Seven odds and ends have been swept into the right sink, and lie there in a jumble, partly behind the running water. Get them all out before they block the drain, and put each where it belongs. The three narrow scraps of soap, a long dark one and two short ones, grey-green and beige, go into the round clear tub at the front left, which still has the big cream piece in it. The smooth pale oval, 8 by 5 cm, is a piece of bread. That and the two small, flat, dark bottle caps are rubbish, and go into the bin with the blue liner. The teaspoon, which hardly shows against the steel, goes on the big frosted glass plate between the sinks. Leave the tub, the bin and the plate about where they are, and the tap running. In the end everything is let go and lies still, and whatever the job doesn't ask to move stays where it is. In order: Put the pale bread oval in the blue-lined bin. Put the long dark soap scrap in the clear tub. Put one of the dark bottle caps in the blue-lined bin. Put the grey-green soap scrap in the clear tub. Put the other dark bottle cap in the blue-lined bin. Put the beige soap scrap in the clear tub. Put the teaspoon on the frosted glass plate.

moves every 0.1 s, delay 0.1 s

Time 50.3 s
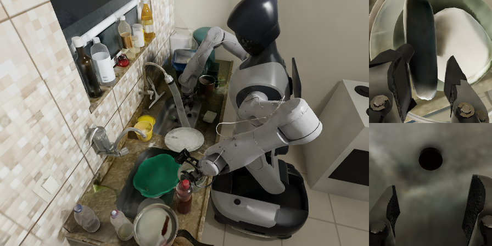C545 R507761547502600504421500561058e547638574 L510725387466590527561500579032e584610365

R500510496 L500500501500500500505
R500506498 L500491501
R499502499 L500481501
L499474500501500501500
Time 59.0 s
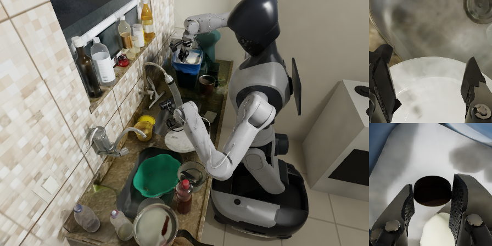C545 R496699608477597492463499593031e586621599 L482725479466580550578494563054e537690378

R501511500499501499514 L500510536
R501505500499500500514 L501511535499500500500
R500501500500500500512 L502514533498500500500
L502515534498501500500
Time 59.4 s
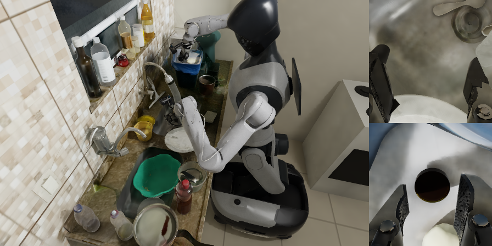C545 R496702608477597491465500594042e586622600 L481729493465580549577496563058e531695390

R500490501500500501500 L502517533498500500500
R500479501499501502500 L503517532498500500500
R499468500497501507500 L503518531498501499500
R498463500496500512500 L502518530498500499500
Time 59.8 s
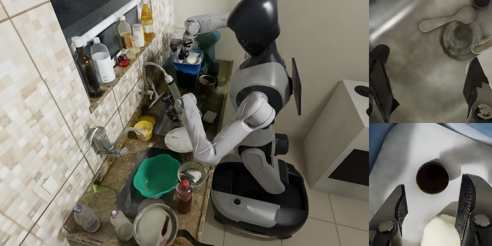C545 R496697609475596491465500594044e588621600 L481736505465581546578497563058e528698402

R499473500497500510500 L501511519
R499477499496500511500 L502512520499500500500
R499476499495500514500 L500516525498500500500
R500483500496500510500 L502521531498500499500
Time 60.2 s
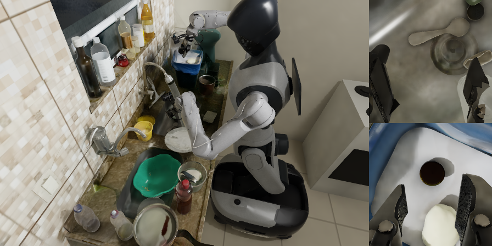C545 R496686608461591486465499594044e597622602 L481741514465583544577498564058e526700411

R501494500498500503500 L500521530498499499500
L499522529497499499500
L499521529
L499519527498500499500
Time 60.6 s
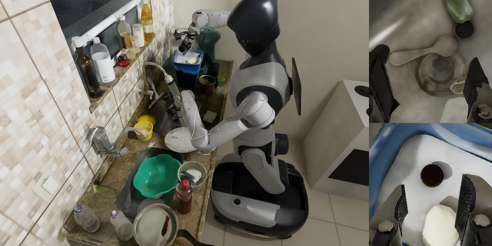C545 R496683608455588483465500594044e601624604 L480750526466584542577499564058e526701424

L499519525497500498500
L500510516
L500508513
L498510514499499500500
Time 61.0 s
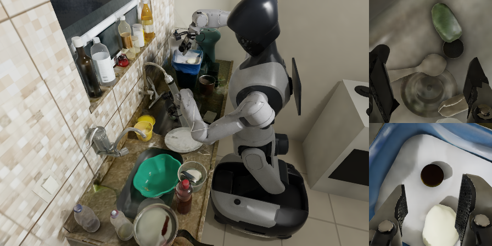C545 R496683608456588483465500594044e601624604 L479756534467586539576499565058e527701434

L500508511
L501505510
L499506510499500499500
L501505510
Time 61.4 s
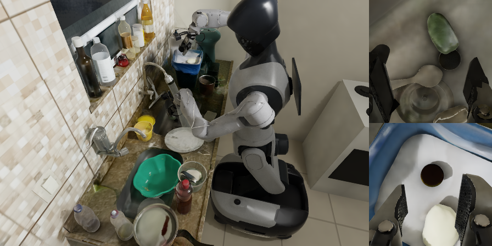C545 R496683608456588483465500594044e601624604 L479759537467587538576500565058e527700439

L500504508
L500504507
L501504507
L501502506
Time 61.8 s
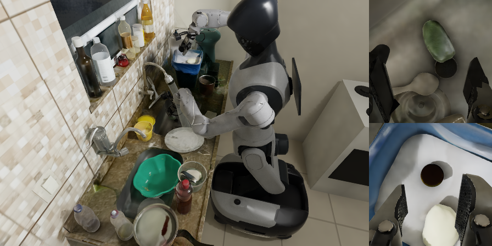C545 R496683608456588483465500594044e601624604 L478761540468587537576500565058e528699443

L501502506499500499500
L501503507
L501502507
L501501504
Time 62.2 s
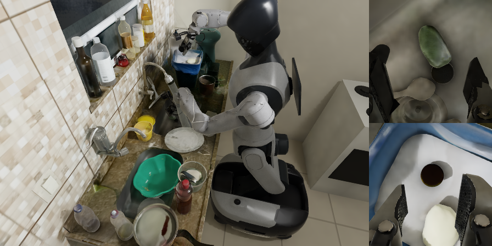C545 R496683608456588483465500594044e601624604 L478762542468588537575500566058e528698446

hold
L502500501
L502499501
L501500501
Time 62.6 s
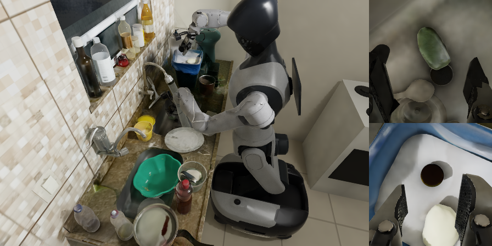C545 R496683608456588483465500594044e601624604 L478762543468587537576500565058e529698447

hold
hold
hold
hold
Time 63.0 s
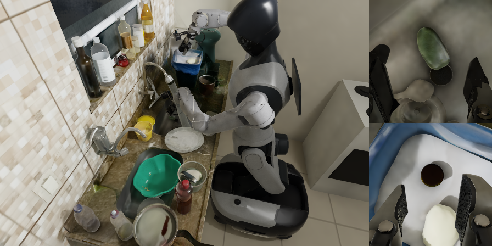C545 R496683608456588483465500594044e601624604 L478762543469588537576500566058e529698447

L501511502501500502507
L501522503503501503507
L503528501503501502505
L501525499503500502500
L501521500502500502500
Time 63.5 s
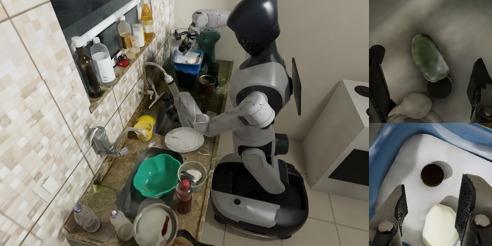C545 R496683608456588483465500594044e601624604 L478770544466584541576499565065e531701447

L501519499502500502500
L501516499
L501515498
L500512499
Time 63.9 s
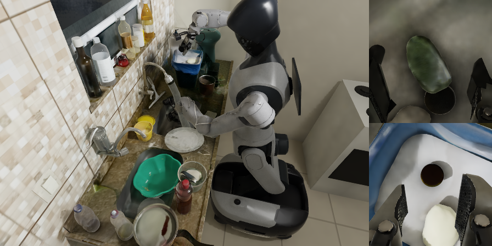C545 R496683608456588483465500594044e601624604 L478776544464582543576499565065e534703448

L500511500
L500507499500500501460
L501503499500500500460
L501502498499500500460
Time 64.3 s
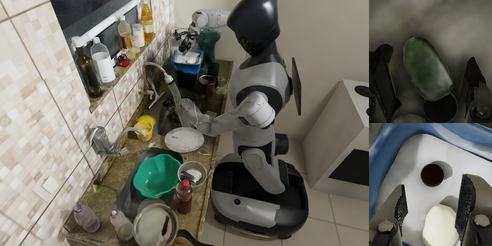C545 R496683608456588483465500594044e601624604 L478779545463582544576500565045e535703449

L500502498499500500464
L500502498499500500472
L500502498499500500473
L500502498499500500473
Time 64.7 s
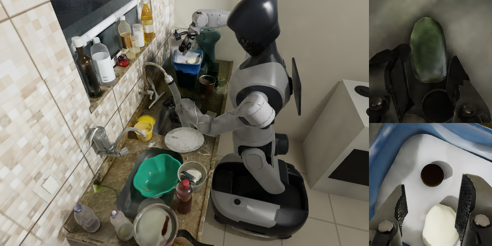C545 R496683608456588483465500594044e601624604 L478779545463582544576500565028e535703449

L500490498
L500477498499500499490
L498459500498500498490
L497448501497500497490
L495463503
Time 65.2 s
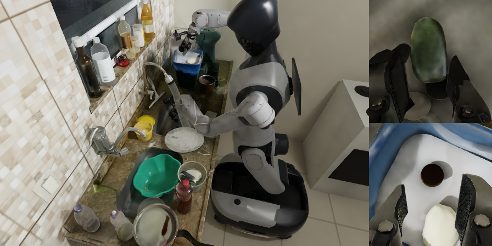C545 R496683608456588483465500594044e601624604 L479770543466586539576500565028e532702447

L495484503
L499498500
L499498501
L499498501
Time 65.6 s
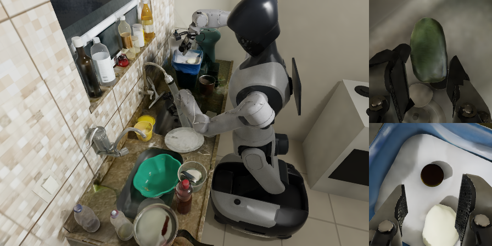C545 R496683608456588483465500594044e601624604 L478764543467586539576500565028e529700445

L499498501
L499498501
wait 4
L501488491501502501490
L503477481502504501490
L502482482501503501490
L502485480501502501490
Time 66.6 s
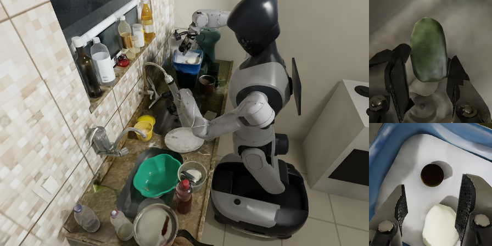C545 R496683608456588483465500594044e601624604 L478758539467584542578500562028e527700439

L505482475501503500490
L502485476
L502485476500503500490
L504483473500504500490
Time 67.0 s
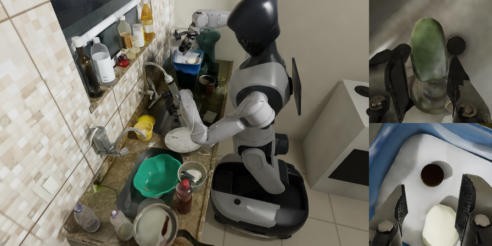C545 R496683608456588483465500594044e601624604 L479751531468584544580500560028e525700428

L501486477
L502486477500502499490
L504484473
L500488477499501500490
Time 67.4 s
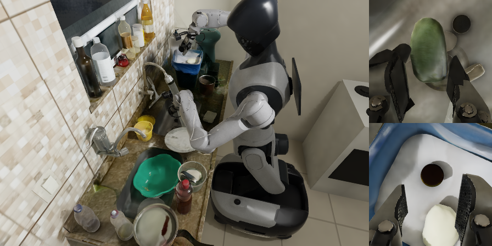C545 R496683608456588483465500594044e601624604 L481744521470584546583499556028e524699418

L502488477499502500490
L504485472500503499490
L500488477
L502490477499501499490
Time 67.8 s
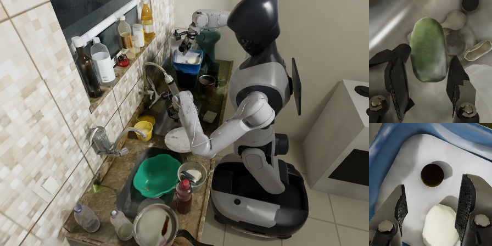C545 R496683608456588483465500594044e601624604 L481738511471584546584499554028e524697408

L505487472499503499490
L501490477
L501491477
L505489472499502499490
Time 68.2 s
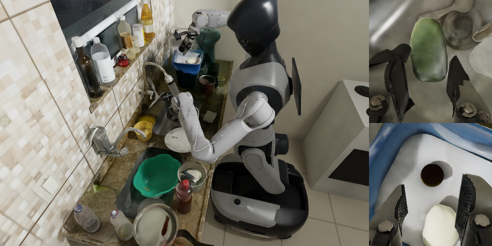C545 R496683608456588483465500594044e601624604 L482733502473584547585498552028e525695400

L502492477e500487479
L502493477499501499490e501485478
L505490471499502499490
L501492478
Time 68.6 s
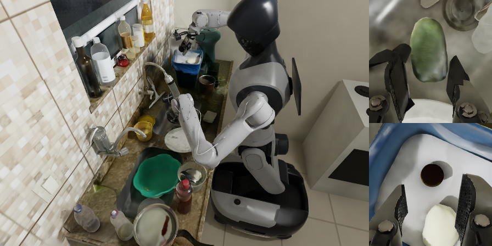C545 R496683608456588483465500594044e601623604 L484730493476585547587497550028e527691391

R497500486501498499500 L503494478499501499490
R494501472502496497500 L507493471
R492501463503494497500 L505492463498501499490e512480469
R492501463503494497500 L506493464e513478469
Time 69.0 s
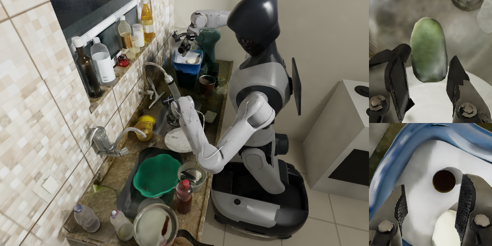C545 R495684602458589484462499592044e599621602 L485726482478586547587497548028e530686382

R493503463503494497500 L505493464498502500490
R493504463503494497500 L506494464
R493506463503494497500 L507494464498501499490
R493508464503494497500 L508495464
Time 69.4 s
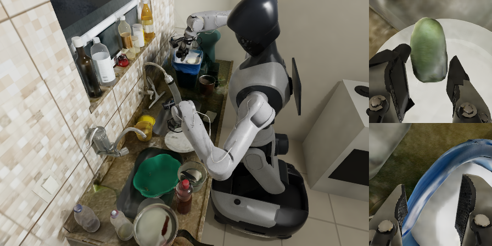C545 R492685588464592484455497589044e593617598 L488723468479587546589497546028e537677370

R493513465503494497500 L507495465498501499490
R494516466503494497500 L508496464498501498490
R495521469503494497505 L508496465498501498490
R495524472503494497505 L508497464
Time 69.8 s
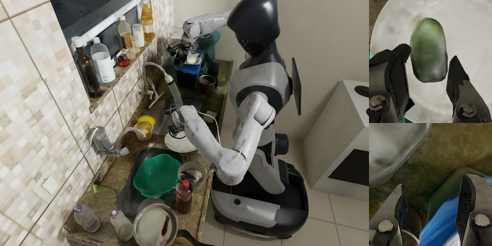C545 R489690575469594485448496585044e586614594 L491720455482588545590496544028e546667361

R496528475502494496500 L509497464497500499490
R497530476502495496500 L510497463497500499490
R497532479502495497500 L510497465497501499490
R497532480502495497500e478511495 L510498464497501499490
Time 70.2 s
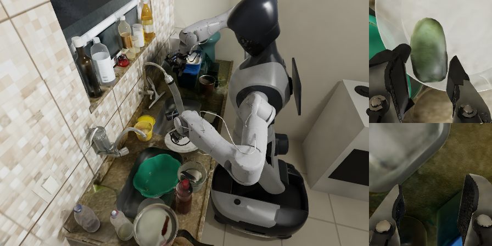C545 R488701565474596486442496581048e577615590 L495718441484589543590496543028e556652355

R498533481502495497500 L511498465497500498490
R498533480501495497500 L513498464497500498490
R498533482501495497500 L513498465497500499490
R497533483502495497500 L513499464497500499490
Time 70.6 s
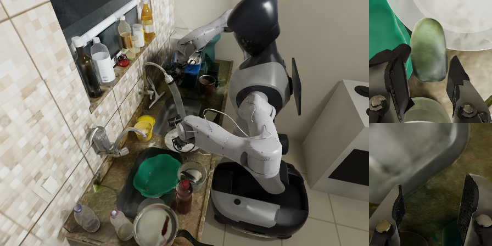C545 R487714558479597487436496577048e569619587 L499716428486590541591496542028e566638354

R498533483502495497505 L513499465497500499490
R498533483501495497505 L513499464496499499490
R498534484501496497500 L514499465496499499490e522472510
R498534483502496497500 L515500466497500499490e521475510
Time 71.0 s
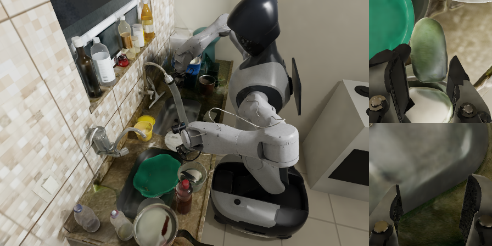C545 R486727552484598488431497573052e560624583 L505715415487592538591496541028e576626356

R498534483502495498500 L517502466497500499490
R498534483501495498500 L517503466496499499490
R498534484501496497500 L516504467496500500490
R498534483501496497500 L517507469497500500490
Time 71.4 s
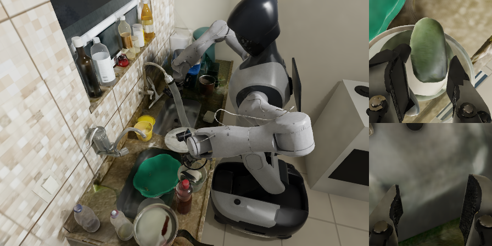C545 R485741547488599490427498568052e552631578 L511716402488593534591497541028e584618360

R498532483501495498500 L515509473497499499490
R499530483501495498500 L514509475497500499490
R499526485501496498500 L511509480497500500490
R499523487501497498500 L510510483e503494504
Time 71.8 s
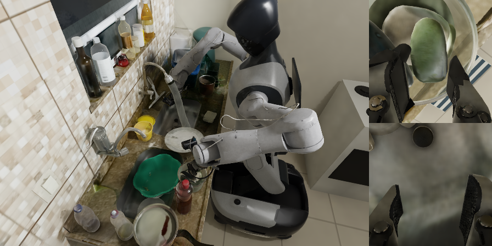C545 R485753541491599491423499564052e546639572 L517719392488595530592499540028e589617361

R499519489 L508510487498500500490e499494504
R499517490500498499500 L509511488497501499490
R498514492500497499500 L504507493498501500518
R498512493 L502503497500500500518
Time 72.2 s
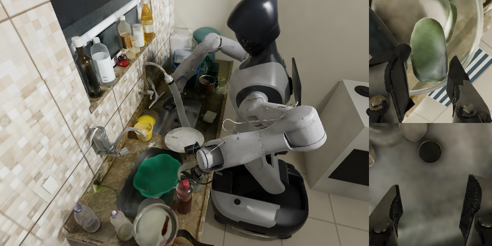C545 R485760537494599492421500562052e542645568 L520722387488595527592500539029e590615362

R499510494 L500501499500500500516
R499509494501499500500 L500501498e495494503
R499505496 L500492498e498488507
R500502498e500504502 L501483497
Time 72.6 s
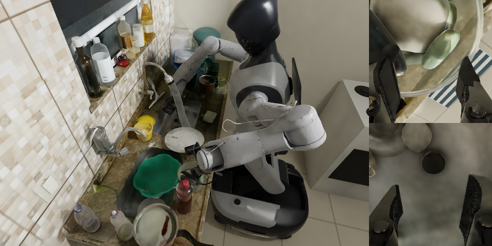C545 R484764535494600492420500560052e541648566 L520722387488595528592500539045e590614363

Re501503504 L500475499
L500475500
L499479499
L499486499e499485512
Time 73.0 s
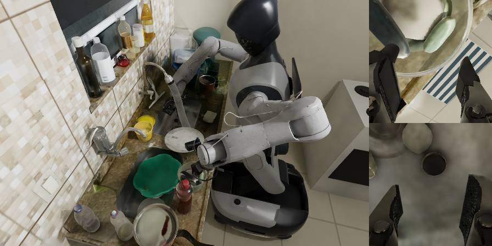C545 R484764535494600493420500560052e541649566 L520713387488595528592500539045e592609367

L500489499e497484513
L501490498
L500490499
L499492500
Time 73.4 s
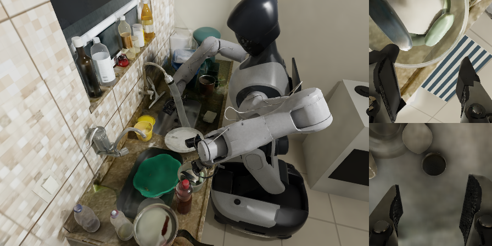C545 R484764535494600493420500560052e541649566 L520709387488595527592500539045e593605371

L500493500
L500493500e496487512
L500492500e495486513
L500495498
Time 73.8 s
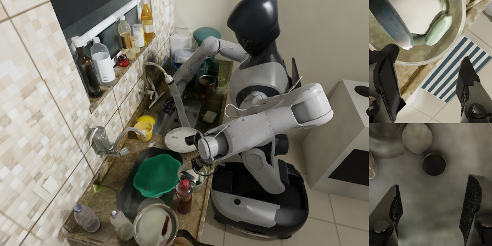C545 R484764535494600493420500560052e541649566 L520705387488595528592500539045e593602374

L500497499
hold
hold
hold
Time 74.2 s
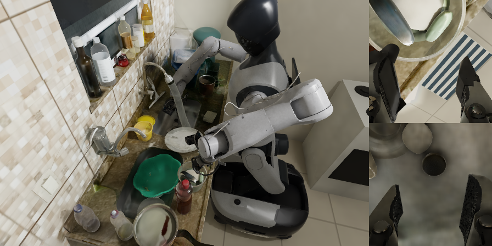C545 R484764535494600493420500560052e541649566 L520704387488596527592500539045e593600375

hold
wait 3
R502510504501500498500
R503521507503500497500
R504526507504500497500
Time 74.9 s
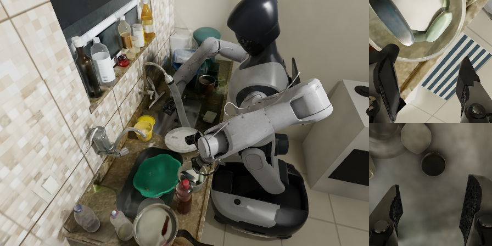C545 R484766536495600494420500560052e541651565 L520704387488596527592500539045e592600375

R505525505504499497500
R503521504503499497500
R502519502503500497500
R501517501
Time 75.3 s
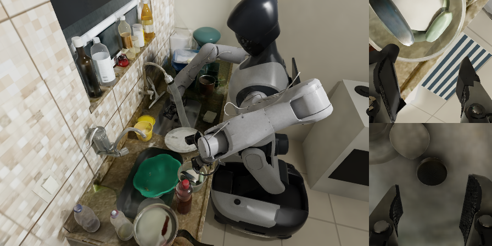C545 R485775538499600499420500560052e539658562 L520704387488596527592500539045e592600375

R501515499
R501512500
R500511500
R500506500501499500460
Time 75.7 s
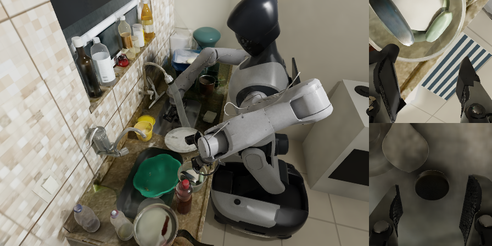C545 R486781538500600500420501560052e539662560 L520704387488596527592500539045e592600375

R500503500501499500460
R500500500500500500460
R500501501500500500472
R500501501500500500472
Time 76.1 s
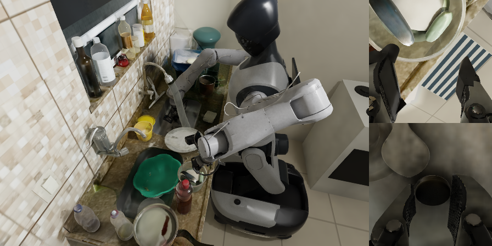C545 R486782538500600500420500560029e539663559 L520704387488596527592500539045e592600375

R500501501500500500472
R500488500
R500476499
R495459497497500503490
R493450494494500505490
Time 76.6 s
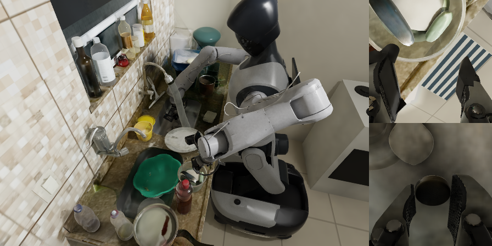C545 R487776538501600500420501560029e539659561 L520704387488596527592500539045e592600375

R494465496496500504490
R495485499
R499498499
R499498499
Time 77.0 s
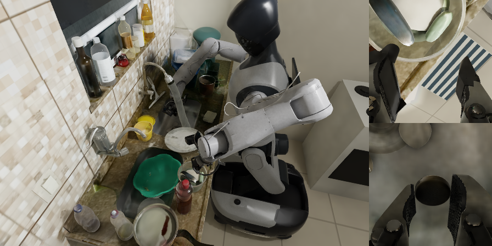C545 R485766537497600496420500560029e540650565 L520704387488596527592500539045e592600375

R499498499
R499498499
R498499499
hold
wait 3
